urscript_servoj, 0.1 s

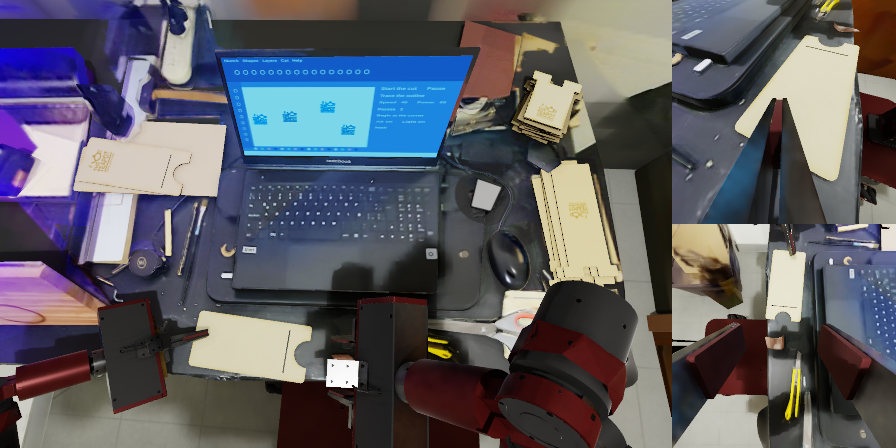R joints 128 -120 -112 -101 21 128 -40, 241 80 190, 0 49 -87, 100 1 0, 60. L joints -47 -15 122 -131 10 -2 -27, 261 341 24, 31 -75 -58, -93 -38 0, 0. Camera 285 59 717, 26 7 -96, 6 -100 -6
servoj([2.2363, -2.0896, -1.9581, -1.7610, 0.3716, 2.2327, -0.6909]) # right
rq_move(90) # right
servoj([-0.8263, -0.2559, 2.1375, -2.2792, 0.1805, -0.0281, -0.4666]) # left
rq_move(255) # left

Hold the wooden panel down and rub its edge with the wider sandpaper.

rq_move(89) # right
servoj([-0.8260, -0.2659, 2.1385, -2.2721, 0.1852, -0.0324, -0.4605]) # left
